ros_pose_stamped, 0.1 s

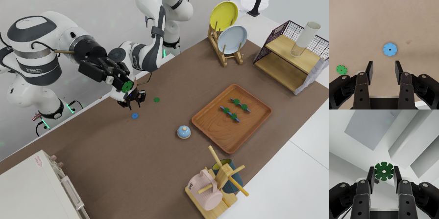R 561 -234 567, 100 8 -1, -7 80 -59, 32. L 316 -99 77, 2 7 -100, -38 -92 -7, 42. Camera 877 -376 957, -42 36 -83, 65 76 -1
right_pose: {position: {x: 0.5610, y: -0.2344, z: 0.5674}, orientation: {x: -0.247, y: 0.666, z: -0.192, w: 0.677}}
right_gripper: {position: 0.0319}
left_pose: {position: {x: 0.3161, y: -0.0985, z: 0.0768}, orientation: {x: -0.980, y: 0.195, z: -0.001, w: 0.035}}
left_gripper: {position: 0.0420}

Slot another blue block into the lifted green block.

right_pose: {position: {x: 0.5619, y: -0.2208, z: 0.6000}, orientation: {x: -0.278, y: 0.634, z: -0.249, w: 0.678}}
right_gripper: {position: 0.0002}
left_pose: {position: {x: 0.3203, y: -0.1101, z: 0.0438}, orientation: {x: -0.975, y: 0.215, z: -0.008, w: 0.045}}
left_gripper: {position: 0.0414}
